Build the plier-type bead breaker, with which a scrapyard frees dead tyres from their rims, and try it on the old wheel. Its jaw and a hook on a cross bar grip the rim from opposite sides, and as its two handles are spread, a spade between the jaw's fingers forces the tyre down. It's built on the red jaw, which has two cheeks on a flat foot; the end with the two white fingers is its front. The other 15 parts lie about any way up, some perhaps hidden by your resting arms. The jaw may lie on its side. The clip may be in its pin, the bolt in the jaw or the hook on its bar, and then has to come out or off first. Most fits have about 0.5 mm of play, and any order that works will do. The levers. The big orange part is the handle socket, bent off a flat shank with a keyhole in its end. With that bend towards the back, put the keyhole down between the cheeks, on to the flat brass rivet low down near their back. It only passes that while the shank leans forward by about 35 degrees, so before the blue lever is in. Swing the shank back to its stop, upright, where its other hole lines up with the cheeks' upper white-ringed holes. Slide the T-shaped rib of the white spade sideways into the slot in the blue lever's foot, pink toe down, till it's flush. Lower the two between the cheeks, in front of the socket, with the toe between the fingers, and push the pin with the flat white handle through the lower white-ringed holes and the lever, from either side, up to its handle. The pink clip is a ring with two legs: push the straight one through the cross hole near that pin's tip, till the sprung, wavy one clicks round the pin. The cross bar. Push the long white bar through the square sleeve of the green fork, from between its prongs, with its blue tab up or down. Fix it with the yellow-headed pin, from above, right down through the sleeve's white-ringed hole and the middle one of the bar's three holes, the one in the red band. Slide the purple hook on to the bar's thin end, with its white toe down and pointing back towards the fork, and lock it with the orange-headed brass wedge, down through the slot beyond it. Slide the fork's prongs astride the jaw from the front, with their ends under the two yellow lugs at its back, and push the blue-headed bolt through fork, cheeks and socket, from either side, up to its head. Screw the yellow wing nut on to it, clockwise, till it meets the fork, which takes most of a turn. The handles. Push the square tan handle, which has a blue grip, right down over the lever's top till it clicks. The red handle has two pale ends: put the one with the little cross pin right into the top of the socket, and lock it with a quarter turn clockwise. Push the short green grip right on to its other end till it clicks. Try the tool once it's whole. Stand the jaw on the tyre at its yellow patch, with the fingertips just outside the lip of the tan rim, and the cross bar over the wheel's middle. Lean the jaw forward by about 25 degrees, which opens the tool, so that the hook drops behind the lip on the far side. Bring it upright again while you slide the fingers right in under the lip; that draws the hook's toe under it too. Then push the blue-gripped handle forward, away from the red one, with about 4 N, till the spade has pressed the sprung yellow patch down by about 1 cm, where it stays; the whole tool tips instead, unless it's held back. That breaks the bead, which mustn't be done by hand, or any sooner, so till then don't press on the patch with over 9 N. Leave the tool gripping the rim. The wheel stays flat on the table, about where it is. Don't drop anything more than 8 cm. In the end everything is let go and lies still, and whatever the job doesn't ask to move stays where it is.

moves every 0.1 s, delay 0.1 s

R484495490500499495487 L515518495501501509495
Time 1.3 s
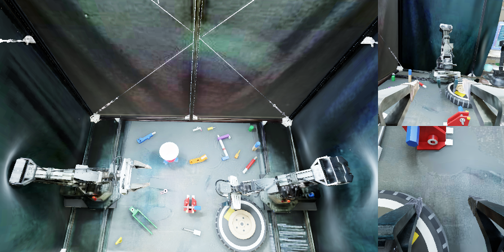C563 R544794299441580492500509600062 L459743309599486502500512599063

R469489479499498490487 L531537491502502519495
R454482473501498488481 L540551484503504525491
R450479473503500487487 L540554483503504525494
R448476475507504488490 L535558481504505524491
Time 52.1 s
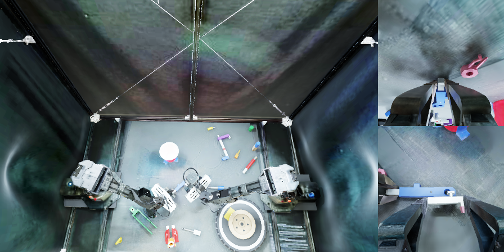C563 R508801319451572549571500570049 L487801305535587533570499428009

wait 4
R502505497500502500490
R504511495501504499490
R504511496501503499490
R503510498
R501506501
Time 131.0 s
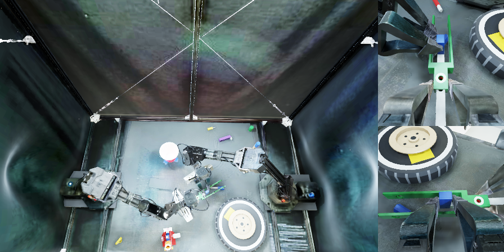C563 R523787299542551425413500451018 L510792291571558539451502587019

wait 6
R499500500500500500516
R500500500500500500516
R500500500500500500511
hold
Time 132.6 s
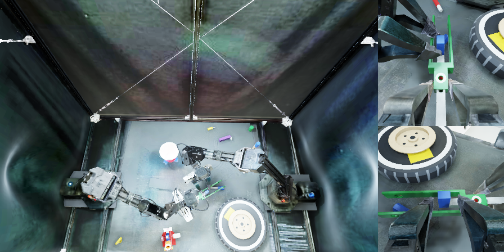C563 R521786300543551425413500450033 L510792291571558539451502587019

R494490538506510497500
R502497552514521494500
R509502562521529492500
R514504569526534491500
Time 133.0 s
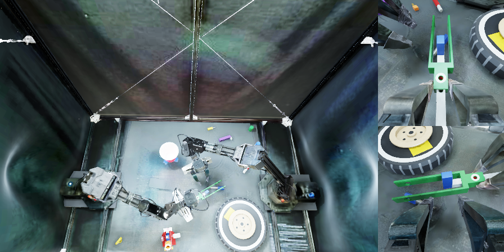C563 R521786319529562427404516476033 L510792291571558539451502587019

R518504570528536490500
R519505570529537490500
R520505569529536490500
R520506570529536490500
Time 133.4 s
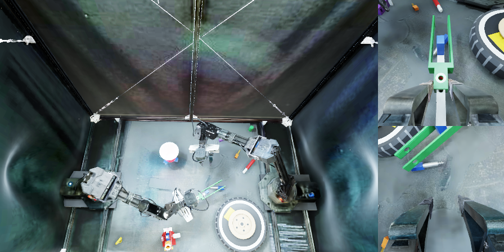C563 R527789345510582444408529528033 L510792291571558539451502587019

R521506571529536490500
R522506571529536490500
R523505571529536490500
R522505571529536490500
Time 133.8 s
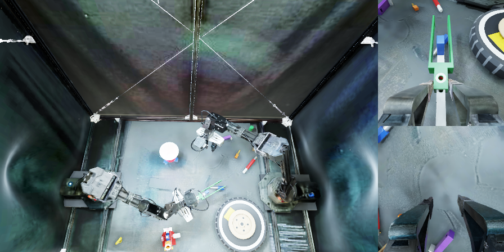C563 R534791367503595469432525569033 L510792291571558539451502587019

R523505571528535490500
R514508568524529491500
R504511565521524493500
R489515554513514496500
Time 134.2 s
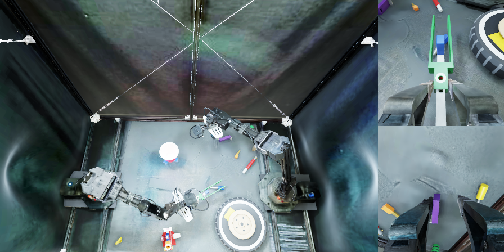C563 R540793389509600496466507594033 L510792291571558539451502587019

R477514546507506498500
R484508529504502499500
R495502517
R500498509
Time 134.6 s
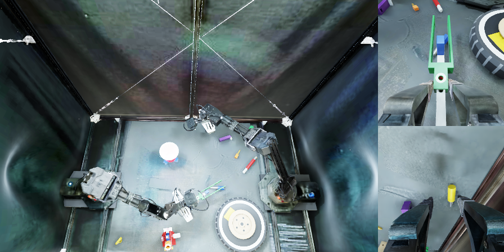C563 R534797399511599501471503596033 L510792291571558539451502587019

R501498507
R502498506
R502497506
R502498505
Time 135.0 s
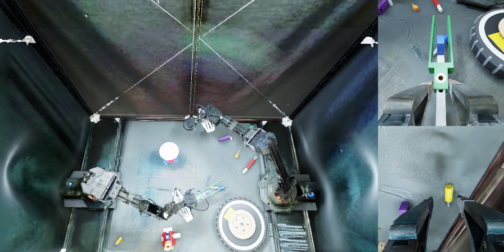C563 R534797400511599501471502596033 L510792291571558539451502587019

R502499504
R501499503
R501499502
hold
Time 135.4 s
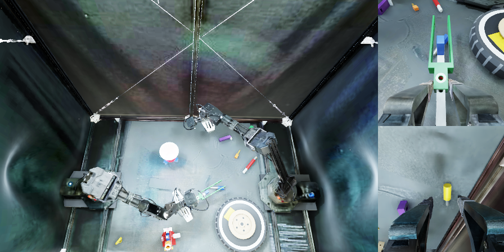C563 R534796401511599502471501596033 L510792291571558539451502587019

hold
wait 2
R502508503
R504517506501499501500
R506524505
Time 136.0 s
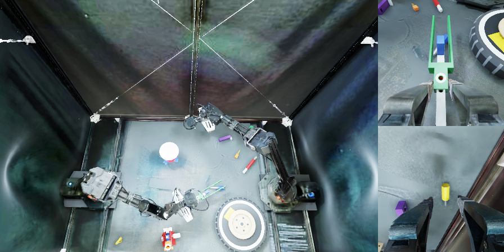C563 R534797402509600504471499596033 L510792291571558539451502587019

R508527501
R506527498
R505526497
R505519496
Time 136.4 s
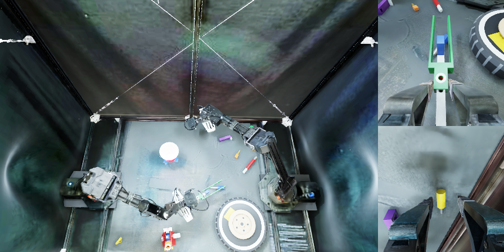C563 R535805404508600504471498596033 L510792291571558539451502587019

R505513496
R504508496
R504507496
R505506496
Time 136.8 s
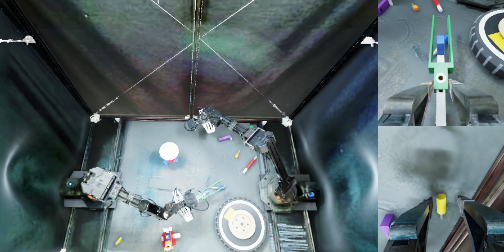C563 R535806403509600504471499596033 L510792291571558539451502587019

R504505497
R502503498
R501503499
hold
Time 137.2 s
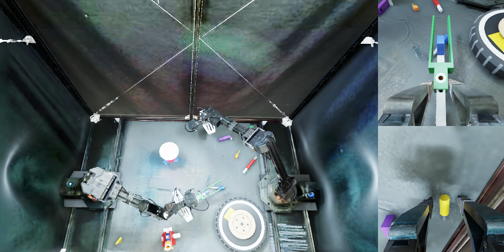C563 R536808403510599503471500596033 L510792291571558539451502587019

hold
hold
R500499500500500500467
R500500499500500500467
R500499499500500500481
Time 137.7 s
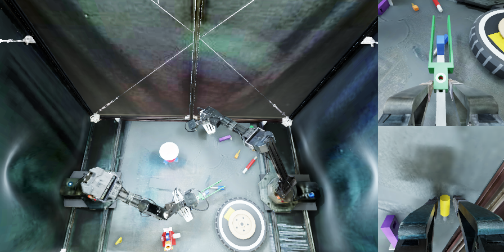C563 R536808403510599503471500596013 L510792291571558539451502587019

R500500500500500500488
R500499500500500500488
R501500500500500499488
hold
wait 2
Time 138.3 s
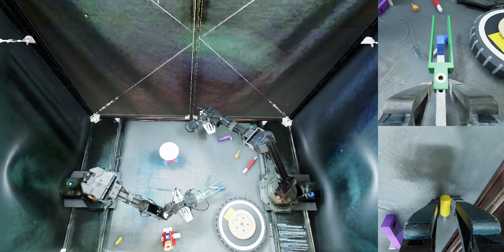C563 R536808403510599503471500596013 L510792291571558539451502587019

hold
R501483495
R503466489
R515455483
R527452480
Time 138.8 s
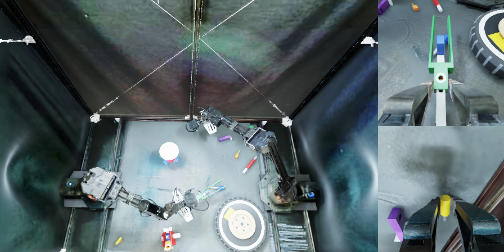C563 R540799399512599502471502596013 L510792291571558539451502587019

R539457476500499502490
R549461476
R539468468494497507490
R523472459489493511490
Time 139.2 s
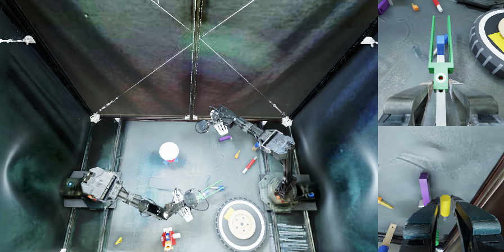C563 R554787389507600498467504594013 L510792291571558539451502587019

R497479446481487516490
R480482437476483520490
R470483432472482523490
R467483431471481524490
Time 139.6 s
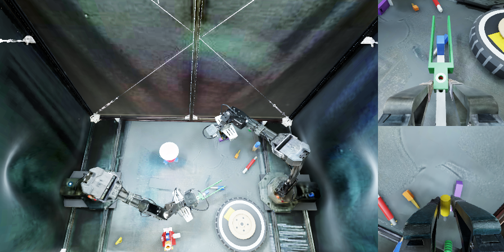C563 R547782368487594469445519581013 L510792291571558539451502587019

R467482431470481525490
R466482429469481524490
R465481429469480524490
R465484427469479523490
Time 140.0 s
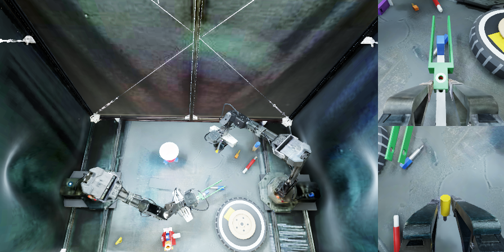C563 R535776345474572436422523558013 L510792291571558539451502587019

R466485426468479523490
R467484428468479523490
R468484429469479522490
R469484430469479522490
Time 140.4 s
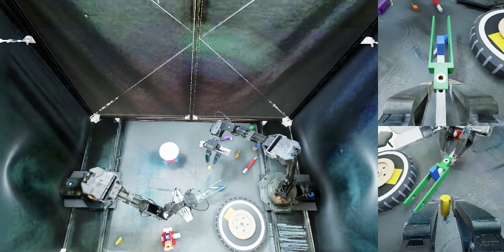C563 R523772320478536409405513528013 L510792291571558539451502587019

R470492435473483519490
R472501439478486516490
R477513446486491510490
R480522453492495505490
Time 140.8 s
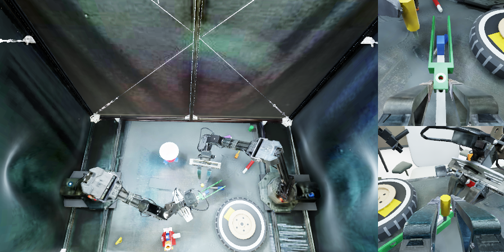C563 R515772301488513402401502512013 L510792291571558539451502587019

R487516471497498502490
R493507486
R497500496
R498500498
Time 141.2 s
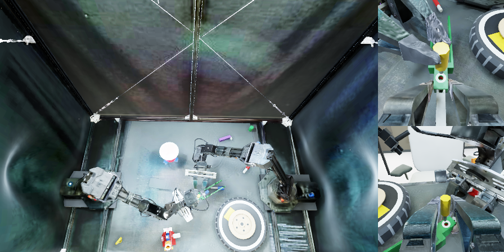C563 R512776294490511401401500510013 L510792291571558539451502587019

R498499498
R499499498
hold
hold
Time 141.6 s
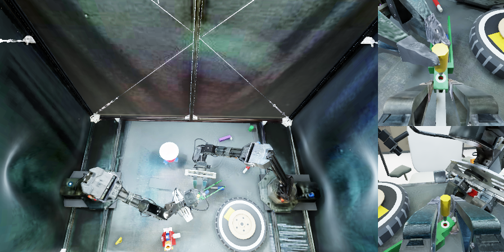C563 R511776294489510401401500511013 L510792291571558539451502587019

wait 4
R500505499
R499509500
R500507500
R500504500
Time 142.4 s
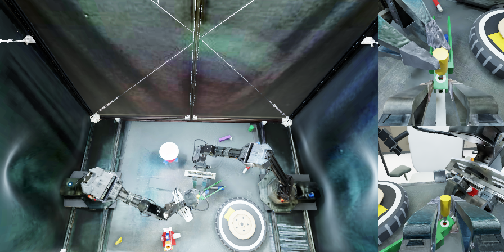C563 R511778293490510401401500510013 L510792291571558539451502587019

hold
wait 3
R500501500500501500507
R500502500
R501503500
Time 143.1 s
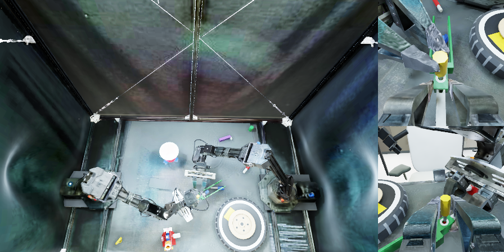C563 R511778294489510401401499511014 L510792291571558539451502587019

R501503500
R502504500
R501505500
R501503500
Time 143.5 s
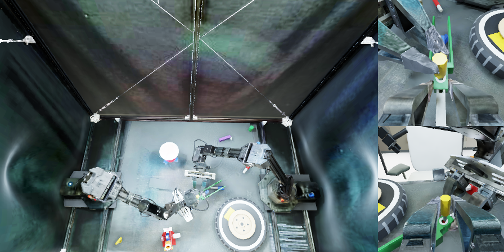C563 R511779294489510401401499511014 L510792291571558539451502587019

R502503500
R502505500
R502507500
R501510500
R501511501
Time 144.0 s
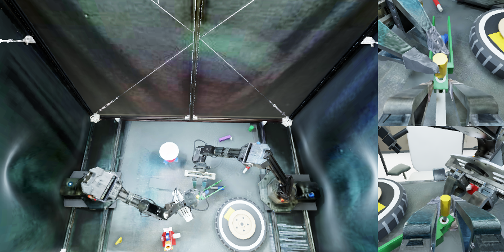C563 R511780293489510401401499511014 L510792291571559539451502587019

R501511500
R500509500
R501509501
R501508500
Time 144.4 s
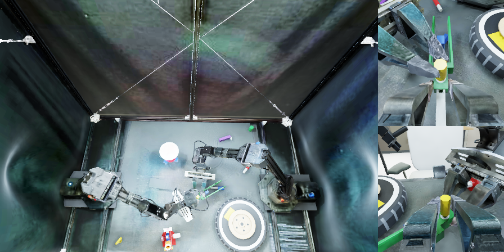C563 R511783293489510401401500511014 L510792291571558539451502587019

R500506501
R501504500
R501502500
R501503500
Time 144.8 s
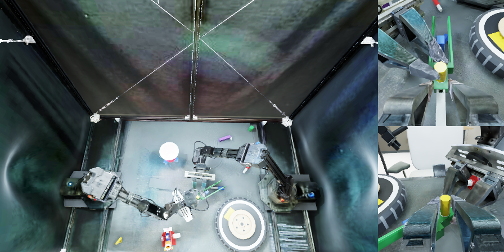C563 R511784293489510401401499511014 L510792291571559539451502587019

R501502500
R500502500
R500503500
R501503500
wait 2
R501502500500500499514
R500501500500500499506
R501501500
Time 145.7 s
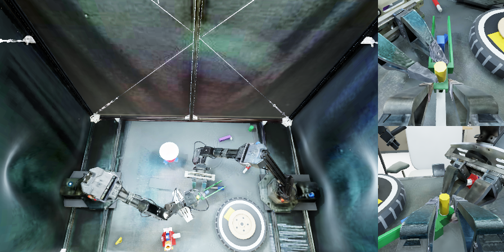C563 R511785293489510401401500511021 L510792291571558539451502587019

hold
hold
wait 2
R502498510
R503497520
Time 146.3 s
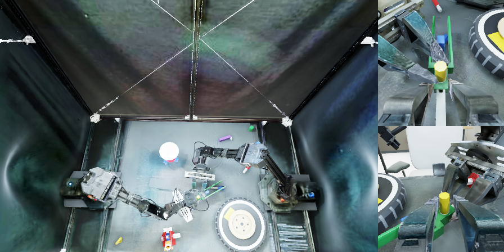C563 R512785293489510401401500511020 L510792291571558539451502587019

R502497529
R502497534
R501496525
R500497513
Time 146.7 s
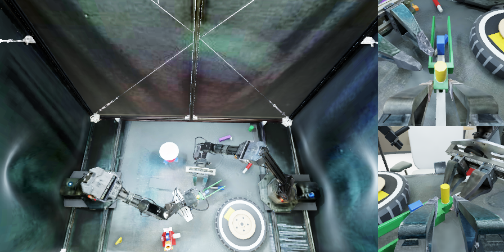C563 R513784302489509401401501511020 L510792291571558539451502587019

R499498505
R498498503
R498499503
R499498503
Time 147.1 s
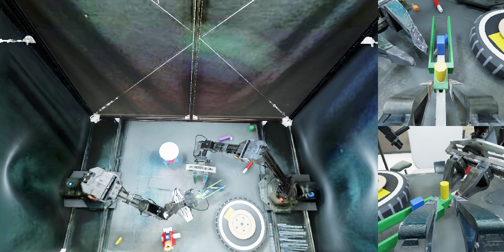C563 R513784303489509401401500511020 L510792291571558539451502587019

R500499502
R499499503
hold
hold
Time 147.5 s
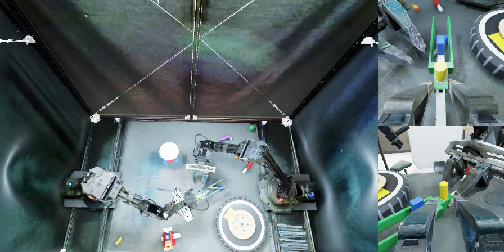C563 R512784303489510401401500511020 L510792291571558539451502587019

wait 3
R504498511
R508495522
R511494531
R511493533
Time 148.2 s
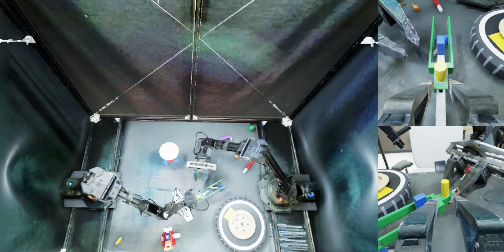C563 R514782309489509401401500511020 L510792291571558539451502587019

R507496521 L486496500501516504490
R503498508 L472493499503532508490
L461490500503542508490
R500500498 L456492503503543507490
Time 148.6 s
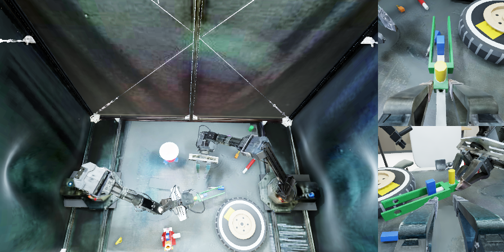C563 R516781315488509401401500512020 L502789292577562517480497598019

R500500497 L453494502503544506490
R500500498 L452497502504545505490
R508505494508510490500 L453501503503545504490
R515510493517522480500 L453505505503545505490
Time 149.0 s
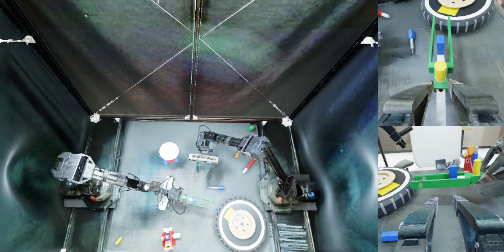C563 R517783314487512402401504514020 L488785297573565479536490593019

R522512493523530475507 L457508507500545505490
R526511496525532474507 L460509508497545505490
R528515497525532473508 L465511510492544505490
R529516496525531473500 L471511512488544505490
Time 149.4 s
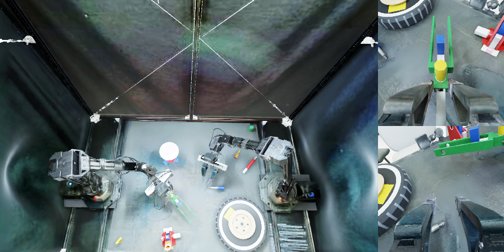C563 R526787315463547420419526553027 L477786303548568445581490558019

R529517494525530474506 L476511512486539504490
R529517492524528475500 L480509511484535504490
R527516492522525478506 L487507506487523503490
R524514495520522480500 L491505503491513503490
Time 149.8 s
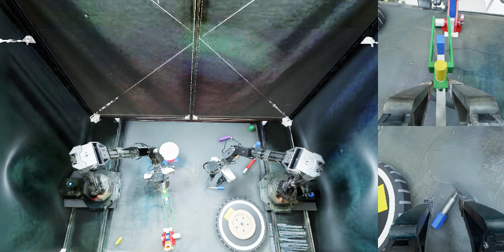C563 R538792314461581457460527587035 L473790309515560422598498518019

R521513495518518483500 L497502500494505502490
R519512497517516484500 L499502498496502502490
R518511498516514485500 L500501498497500501490
R517511498515513486500 L500501498497499501490
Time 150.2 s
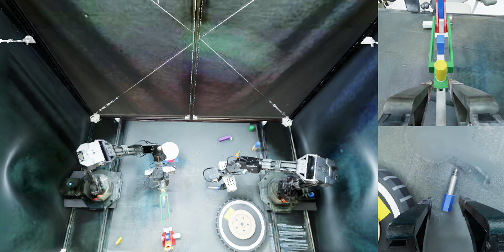C563 R545794313471593478484518597036 L472791309512559420599499514019

R516511498515512487500 L500501498497499501490
R516510499514511487500 L500501498497499501490
R511507499511506491500
R505504500507502495500
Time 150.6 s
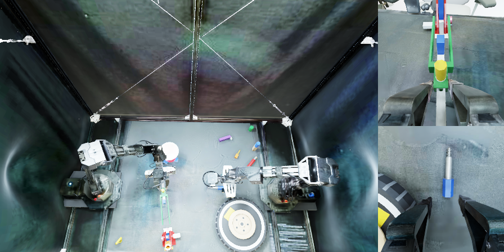C563 R552796312484599496502504600036 L472791309512557419599500515019

R501503501504500498500
R499503501
R497502499
R497502499
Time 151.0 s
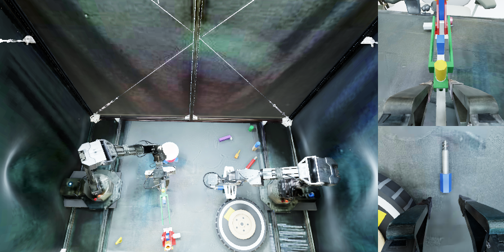C563 R553796313486599499504501600036 L473791308512557419599500515019

R497502499
R498502499
R497501500
R498500500
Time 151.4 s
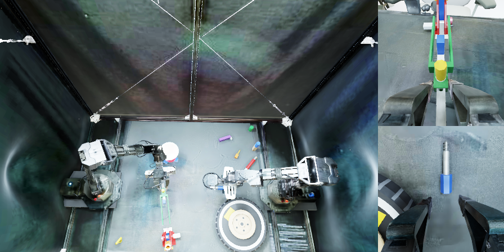C563 R552797313486599500503501600036 L473791308512557419599500515019

hold
hold
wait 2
R498509501
R496519503501502500500
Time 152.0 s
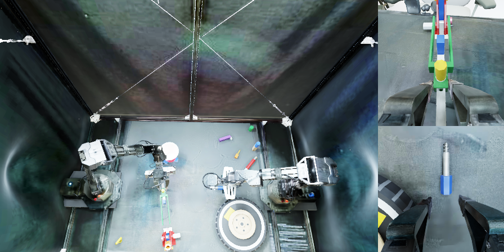C563 R552797313485599500503501600036 L472791308512557419599500515019

R495523503
R498524503
R503524501
R504523500
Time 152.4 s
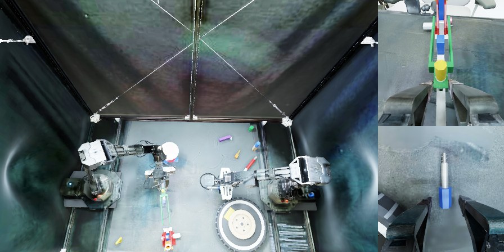C563 R548805314484599501504500600036 L472791308512557419599500515019

R506516500
R506509500
R507505500
R507504500
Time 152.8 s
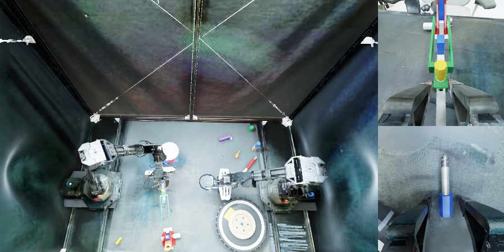C563 R548807314484599501504500600036 L472791308512557419599500515019

R507504500
R506503500
R503502500
hold
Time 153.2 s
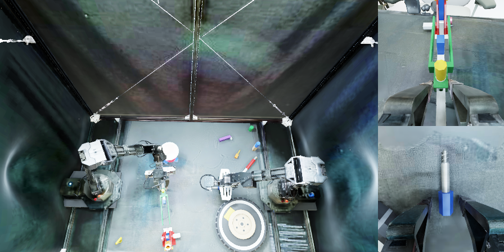C563 R550808314485599501504500600036 L472791308512557419599500515019

hold
hold
R500500500500500500464
R500500500500500500464
R500499500500500500478
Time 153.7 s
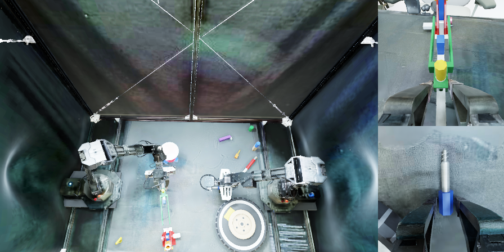C563 R550808314485599501504500600020 L472791308512557419599500515019

R501500500500500500482
R501500501500500500482
R500500501500500500482
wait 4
R492492488 L502505488
R484484476500498501490 L503512476
R471472462500496503490 L503510478
